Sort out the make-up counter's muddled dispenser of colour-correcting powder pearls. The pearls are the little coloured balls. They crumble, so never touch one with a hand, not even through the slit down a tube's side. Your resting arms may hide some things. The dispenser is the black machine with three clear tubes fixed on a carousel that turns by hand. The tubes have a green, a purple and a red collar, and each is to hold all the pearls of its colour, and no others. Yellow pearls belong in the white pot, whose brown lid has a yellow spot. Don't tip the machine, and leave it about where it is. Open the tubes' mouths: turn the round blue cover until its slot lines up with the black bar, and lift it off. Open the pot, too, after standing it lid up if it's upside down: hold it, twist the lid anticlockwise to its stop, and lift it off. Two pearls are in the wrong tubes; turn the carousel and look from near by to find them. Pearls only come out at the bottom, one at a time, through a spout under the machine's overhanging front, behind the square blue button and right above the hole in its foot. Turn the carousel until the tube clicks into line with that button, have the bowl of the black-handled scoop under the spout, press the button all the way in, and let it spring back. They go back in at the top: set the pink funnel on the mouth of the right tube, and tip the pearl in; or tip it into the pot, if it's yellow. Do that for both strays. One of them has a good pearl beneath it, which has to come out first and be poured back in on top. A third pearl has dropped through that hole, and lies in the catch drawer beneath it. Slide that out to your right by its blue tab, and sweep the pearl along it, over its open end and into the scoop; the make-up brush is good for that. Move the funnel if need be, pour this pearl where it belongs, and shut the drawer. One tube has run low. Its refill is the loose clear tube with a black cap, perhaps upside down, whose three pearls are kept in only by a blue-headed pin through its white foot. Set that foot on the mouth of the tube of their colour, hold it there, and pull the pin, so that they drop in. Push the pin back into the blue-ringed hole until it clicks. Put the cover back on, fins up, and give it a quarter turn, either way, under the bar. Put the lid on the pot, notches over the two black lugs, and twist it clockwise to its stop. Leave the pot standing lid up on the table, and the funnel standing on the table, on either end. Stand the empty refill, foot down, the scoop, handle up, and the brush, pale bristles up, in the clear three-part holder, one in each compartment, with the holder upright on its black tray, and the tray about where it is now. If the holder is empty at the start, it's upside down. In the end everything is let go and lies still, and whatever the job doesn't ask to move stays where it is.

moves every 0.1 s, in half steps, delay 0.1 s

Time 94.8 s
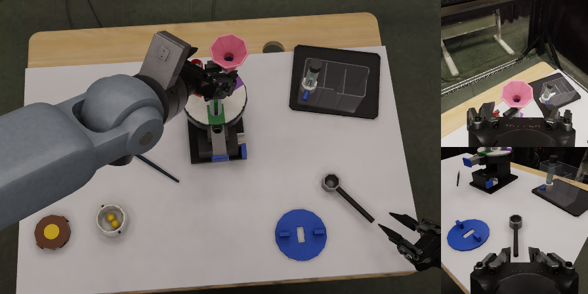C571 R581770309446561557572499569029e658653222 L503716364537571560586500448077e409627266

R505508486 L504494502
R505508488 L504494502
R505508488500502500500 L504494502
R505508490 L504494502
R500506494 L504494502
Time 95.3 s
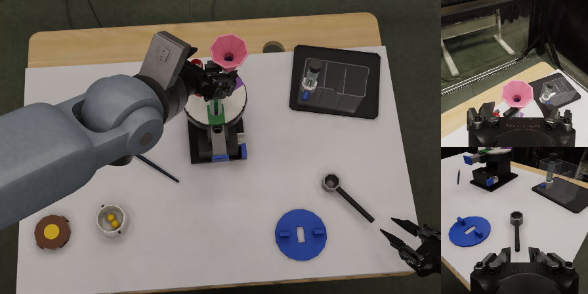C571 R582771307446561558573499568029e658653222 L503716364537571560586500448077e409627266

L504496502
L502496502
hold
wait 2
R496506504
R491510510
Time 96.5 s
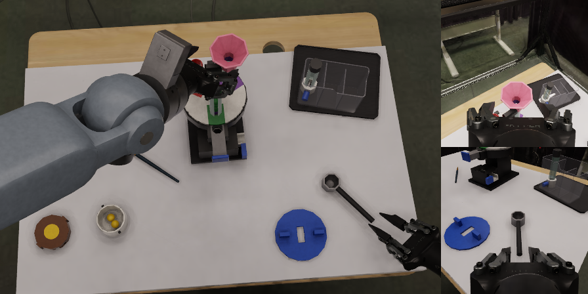C571 R578776311446561558573499568029e656655232 L503715364537570560585500448077e409627266

R491514512
R495512512
R495510510
R498504506
R498504506
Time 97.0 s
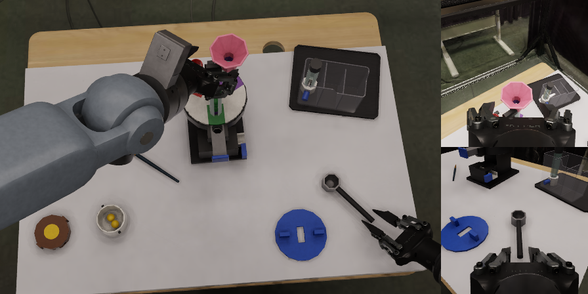C571 R576779313446561558573499569029e655657238 L503715364537570560585500448077e409627266

R497506510
R495506512
R497504510
R500502506502500500471
R502500504502500500471
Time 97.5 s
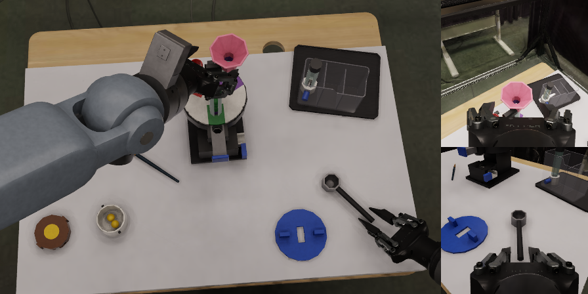C571 R574780314446561558573499568023e654658240 L503715364537570560585500448077e409627266

R502500502500500500483
R502500502500500500492
R502500502500500500492
R502500502500500500492
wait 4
R500486502 L501504486504498500460
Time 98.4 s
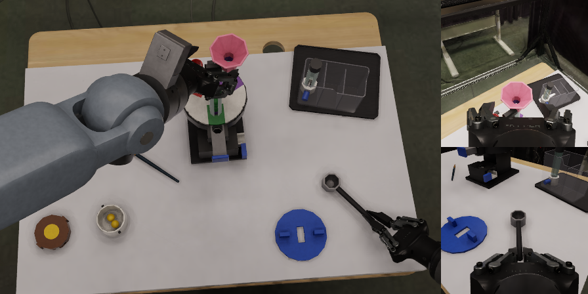C571 R575780315446561558573499569010e654658240 L503715364537570560585500448077e409627266

R500472502 L501508472506496498460
R490456505502498502491 L507522444506494496460
R477448511502494502491 L506530428508492496460
R477452513502494500491 L510532424506496496465
R463456524502488500491 L511540435508494494479e480548495
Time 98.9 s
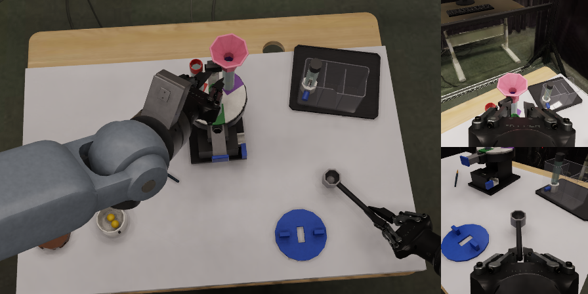C571 R574773316445562557572500570010e656655236 L503717355534564568589501454013e405631264

R446462529500480502491 L507548444510492495500e486558503
R438458539502478502491 L509560438506494494500
R469476526502488500491 L506536462
R467482526502488500491e493508520 L506546468504496498500
R454486530500484500491e488512535 L503554474510490497500
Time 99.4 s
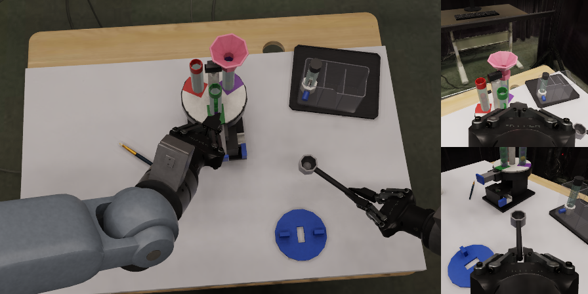C571 R562765322437561548561500579010e654655240 L504726345532557576592502460000e403641264

R442478539502480500491 L506582454506492494500e511578523
R467488522502488498491 L505550472504496496500e504556508
R466494528502488500491 L501552472502494496500
R452504530500482500491 L503552474510492495500
R442500541502480500491 L502580462508492496500
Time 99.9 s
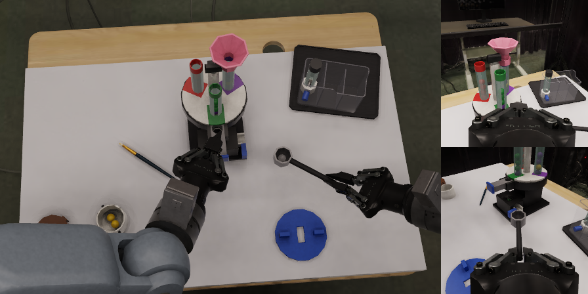C571 R551763328431561538549500587010e650657250 L505739339529548583594501467000e406655269

R466498530502488500491 L499552476504494498500
R466502530502490500491e478518533 L499550478504494498500e510562499
R450508533502486500491e468524546 L501554478510492497500e512584495
R444508533502484500491 L500570468506492496500
R454506528502490498491 L499550478504494496500
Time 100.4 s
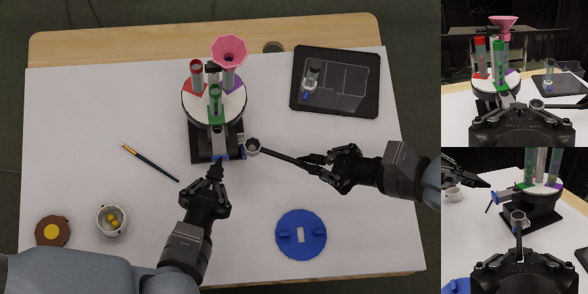C571 R538764336426561529536500593010e643661263 L505753333525540588596500473000e411672271

R461504524 L499536484502494498500e501556482
R469500512500498500491 L501522490e493548476
R476500509 L496514494
R477500511 L498504500
R476498509
